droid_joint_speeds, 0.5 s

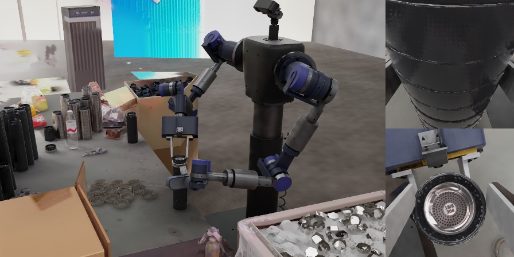R joints 139 -94 -117 -84 34 90 -14, 430 108 253, 22 58 -79, 94 -35 0, 55. L joints 66 99 -102 -81 -57 94 78, 429 111 142, -8 -93 -37, -100 8 1, 64. Camera 939 1675 974, -32 -88 -34, -94 34 0

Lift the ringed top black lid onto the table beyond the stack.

[0.02, -0.01, 0.01, -0.01, 0.00, 0.03, 0.01, 0.44, 0.00, 0.00, 0.00, 0.00, 0.00, 0.00, 0.00, 0.35]
